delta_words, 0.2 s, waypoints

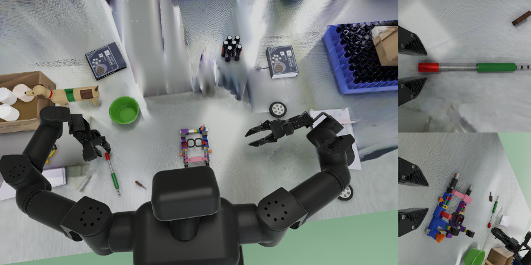R 217 1081 307, -84 49 -23, -39 -28 88, 35. L -463 1174 264, 10 97 -23, -93 0 -38, 35. Camera 1224, -1 96 30, 100 1 0

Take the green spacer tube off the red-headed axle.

R right 0 open 1 L right 1 down 17 near 5 tipaway 0 close 1
